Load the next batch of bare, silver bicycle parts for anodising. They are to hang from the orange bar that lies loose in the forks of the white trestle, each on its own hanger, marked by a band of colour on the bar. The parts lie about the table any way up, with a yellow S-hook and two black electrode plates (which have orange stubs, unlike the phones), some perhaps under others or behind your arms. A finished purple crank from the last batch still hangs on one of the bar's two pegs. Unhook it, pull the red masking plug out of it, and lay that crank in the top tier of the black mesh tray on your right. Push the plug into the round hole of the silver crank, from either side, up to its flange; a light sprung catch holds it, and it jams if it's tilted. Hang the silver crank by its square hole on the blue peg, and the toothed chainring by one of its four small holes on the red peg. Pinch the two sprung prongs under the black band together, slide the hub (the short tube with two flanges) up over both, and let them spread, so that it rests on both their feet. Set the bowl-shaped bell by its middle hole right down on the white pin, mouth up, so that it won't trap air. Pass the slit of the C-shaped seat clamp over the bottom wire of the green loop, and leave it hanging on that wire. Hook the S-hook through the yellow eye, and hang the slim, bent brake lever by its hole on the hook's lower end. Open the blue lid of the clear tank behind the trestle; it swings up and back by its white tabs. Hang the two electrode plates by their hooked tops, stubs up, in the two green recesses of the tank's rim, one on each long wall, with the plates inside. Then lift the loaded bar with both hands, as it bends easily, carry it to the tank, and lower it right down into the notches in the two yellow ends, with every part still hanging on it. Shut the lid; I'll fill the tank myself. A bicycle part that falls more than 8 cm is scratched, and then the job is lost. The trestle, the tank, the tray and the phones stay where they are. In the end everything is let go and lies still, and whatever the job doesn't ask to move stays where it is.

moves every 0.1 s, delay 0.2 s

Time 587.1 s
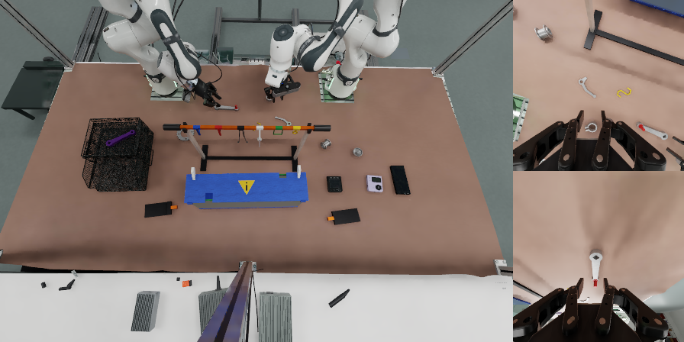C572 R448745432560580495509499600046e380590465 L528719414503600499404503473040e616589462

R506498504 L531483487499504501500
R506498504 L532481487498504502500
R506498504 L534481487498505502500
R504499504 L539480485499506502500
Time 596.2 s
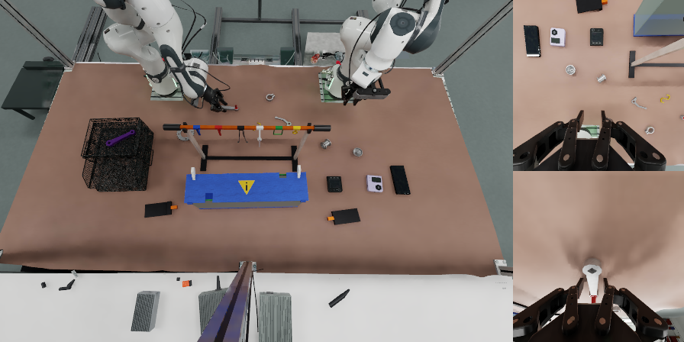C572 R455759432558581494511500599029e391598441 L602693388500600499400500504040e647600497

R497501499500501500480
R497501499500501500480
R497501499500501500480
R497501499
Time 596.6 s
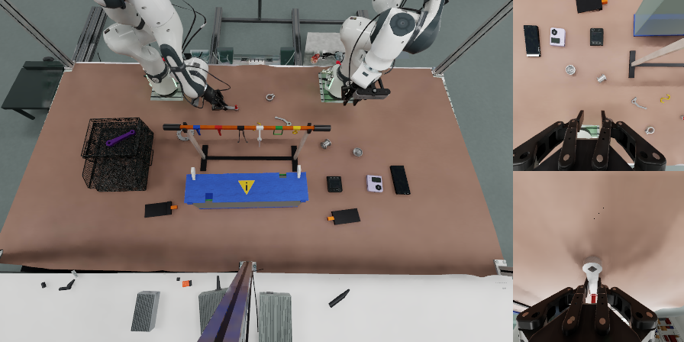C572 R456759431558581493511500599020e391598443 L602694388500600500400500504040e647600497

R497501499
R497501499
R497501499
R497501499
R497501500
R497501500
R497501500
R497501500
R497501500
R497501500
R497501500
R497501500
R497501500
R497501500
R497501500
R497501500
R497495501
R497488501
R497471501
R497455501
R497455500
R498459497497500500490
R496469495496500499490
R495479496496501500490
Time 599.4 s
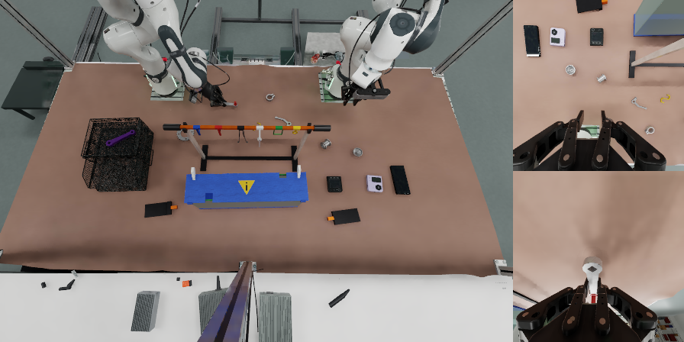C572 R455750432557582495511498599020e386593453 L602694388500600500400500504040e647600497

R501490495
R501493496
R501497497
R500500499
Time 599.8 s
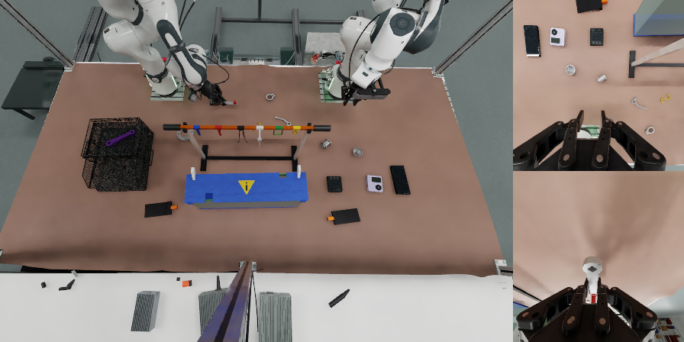C572 R455747432558581493511500599020e384592456 L602694388500600500400500504040e647600497

R501502501
R501503501
R501503501
R501503501
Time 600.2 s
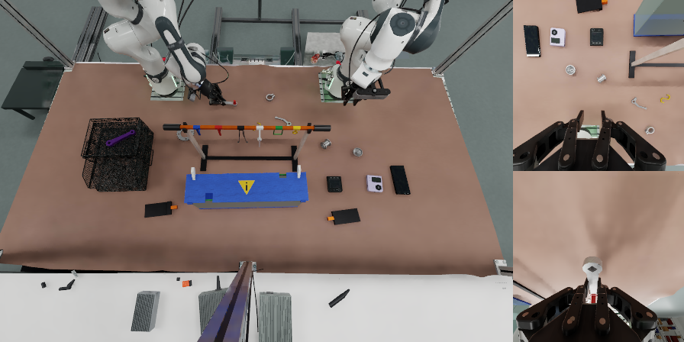C572 R454746431558581492512501599020e384591458 L602694388500600499400500504040e647600497

R501503501
R501503501
R501503501
R501503501
R499496493498493503490
R497489485495487507490
R495483477492483510490
R497475471489482511490
R498469469486481510490
R498465470485481510490
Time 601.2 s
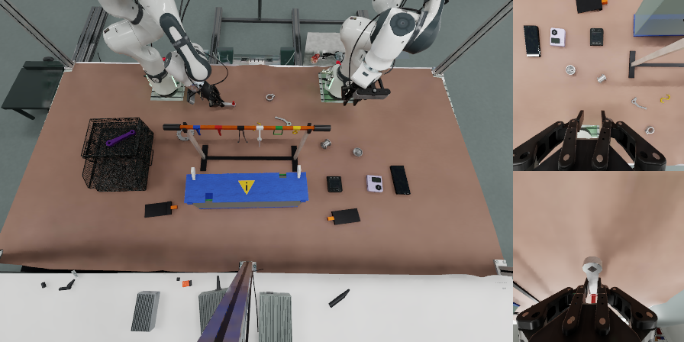C572 R452746427551586499496504600020e383591459 L602694388500600499400500504040e647600497

R496464472485480510490
R493465475485480510490
R489466476485480510490
R488467476486480510490
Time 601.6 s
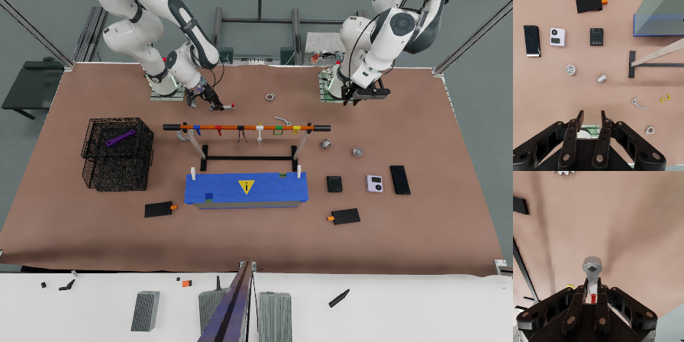C572 R452739417541591498474514596020e380590465 L602694388500600499400500504040e647600497

R487468475487479510490
R486468473488479511490
R486468472488480511490
R487468472488480512490
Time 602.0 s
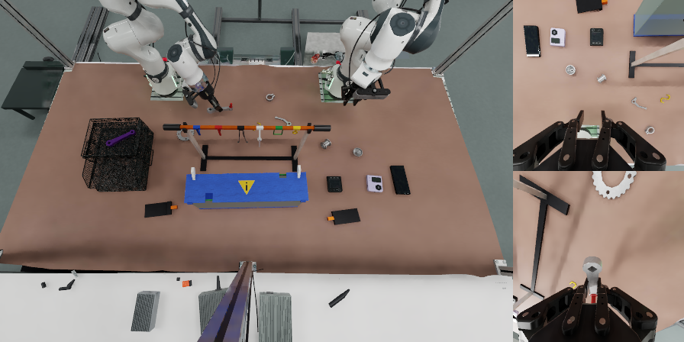C572 R450731409531595494452521585020e376589473 L602694388500600499400500504040e647600497

R491467473488480511490
R494466472488479511490
R495466471487479511490
R495466471487478512490
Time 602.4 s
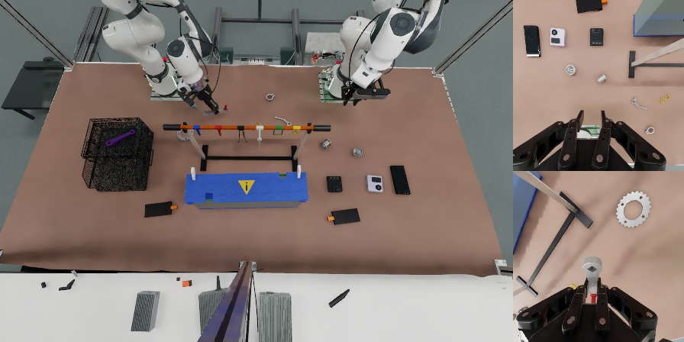C572 R446725402521597489434522571020e375590479 L602694388500600499400500504040e647600497

R495466470487477512490
R494465470487477513490
R494465469487477513490
R494464469487477513490
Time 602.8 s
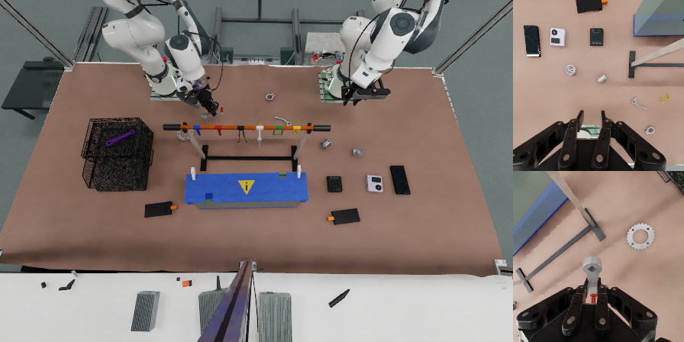C572 R444718394513597481418521554020e375590483 L602694388500600499400500504040e647600497

R494464469487477513490
R494464469487476513490
R493464469487476514490
R493464469487477514490
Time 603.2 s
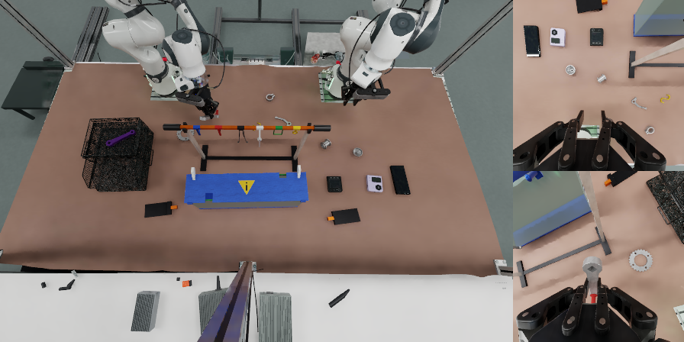C572 R442712385506596472407515533020e376591485 L602694388500600499400500504040e647600497

R493464469487477514490
R494463469487477514490
R496470477490483511490
R498476485493489507490
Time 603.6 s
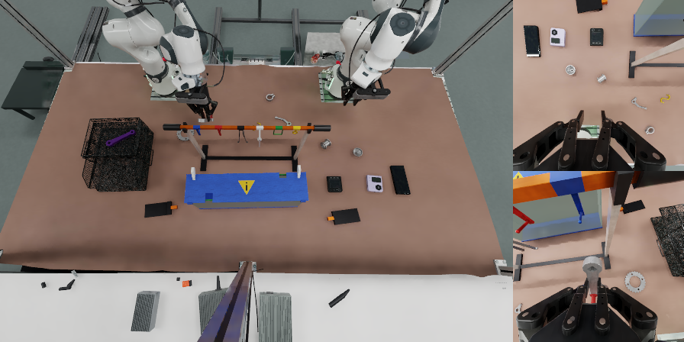C572 R440705377501593463401506511020e377591487 L602694388500600499400500504040e647600497

R500482492495494504490
R500485495496496503490
R500486495496497503490
R500486495496497503490
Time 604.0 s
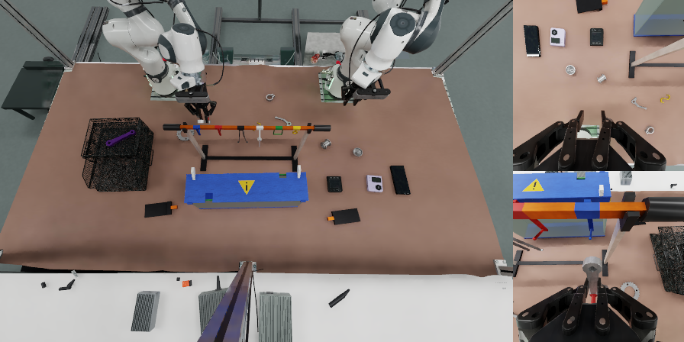C572 R439703374500592460400502504020e378592488 L602694388500600499400500504040e647600497

R499487496497497502490
R499490497498498501490
R499495499
hold
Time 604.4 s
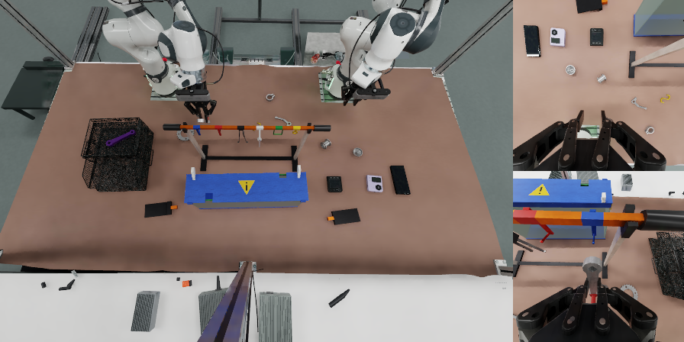C572 R439699373499590457400500501020e378592489 L602694388500600499400500504040e647600497

hold
R500503500
R500503500
R500503500
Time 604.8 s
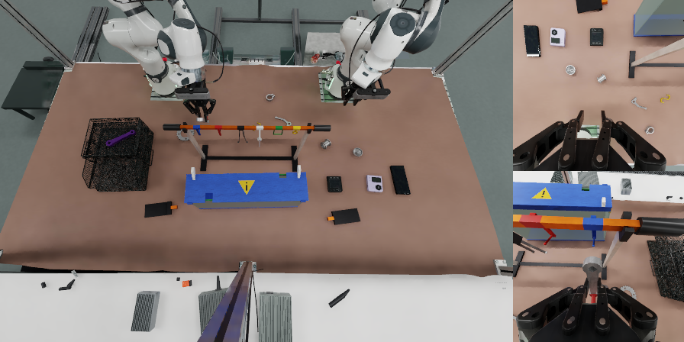C572 R438698373499590457400499501020e378592490 L602694388500600499400500504040e647600497

R500503501
R501503501
R501503501
R501503501
R502503501
R502503501
R503502501
R503502501
R503502501
R504495496
R504488491
R504487488
R504489486
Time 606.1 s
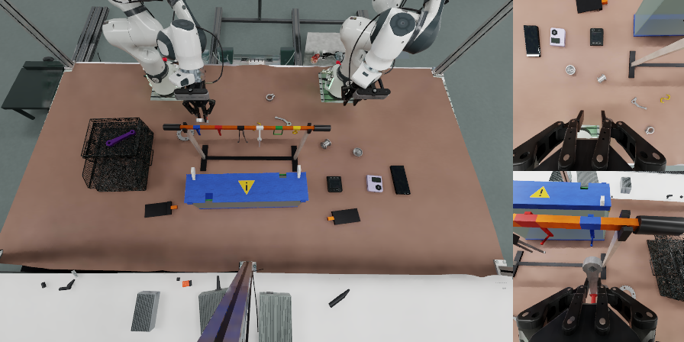C572 R438698373499590457400500501020e378592490 L602694388500600499400500504040e647600497

R503493487
R502496490
R502497492
R502497494
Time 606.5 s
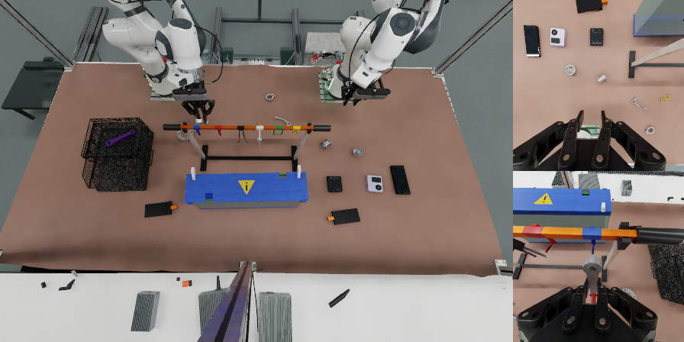C572 R439696370500590457400501501020e378592489 L602694388500600499400500504040e647600497

R501497495
R501496495
R501496495
R501497496
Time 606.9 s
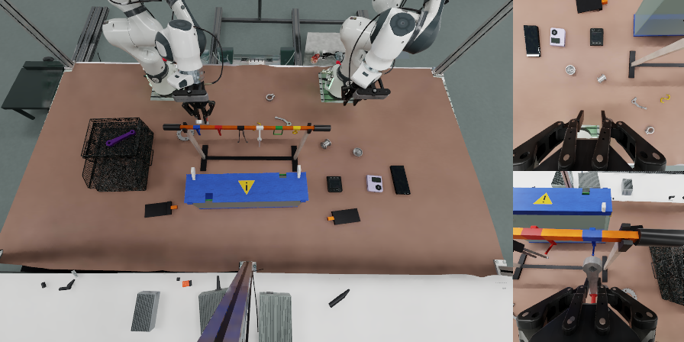C572 R439696369501590457400501501020e378592488 L602694388500600500400500504040e647600497

R501498497
hold
hold
hold
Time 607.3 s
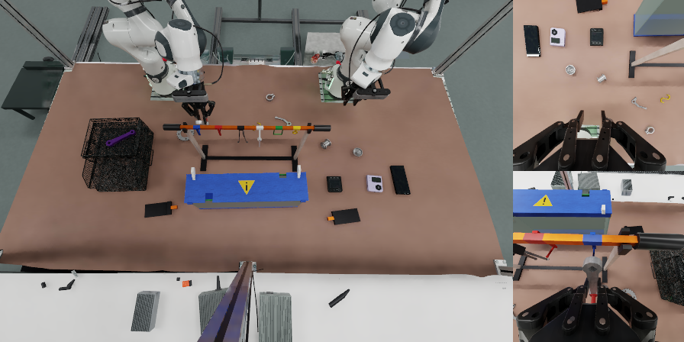C572 R439695368500591458400501501020e378592487 L602694388500600500400500504040e647600497

hold
R499501498
R499502496
R499502496
